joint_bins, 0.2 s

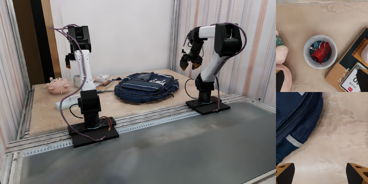R joints -14 53 47 -60 -4 -9, 206 -346 151, 41 -4 -91, -9 -100 1, 63. L joints -3 130 123 -53 0 -2, 562 272 149, 50 -2 -87, -5 -100 0, 88. Camera -761 425 457, 85 -38 -36, -41 -91 0

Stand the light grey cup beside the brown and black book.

128 128 128 128 128 128 173 128 127 127 129 128 128 243
